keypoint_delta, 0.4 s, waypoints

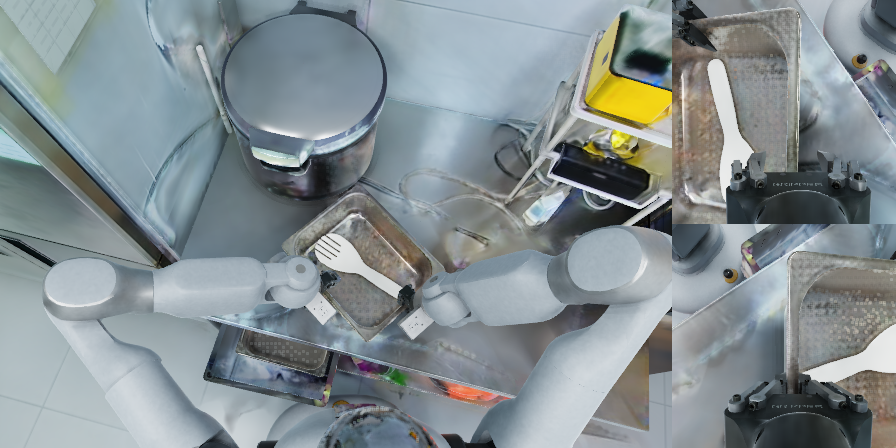R 171 1165 277, -17 96 20, -63 -27 73, 12. L -12 1154 306, 22 96 19, -71 29 -64, 64. Camera 1821, 1 92 39, 100 -1 0

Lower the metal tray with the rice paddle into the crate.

R500500500492497509507503492 L502508501496500496503498502
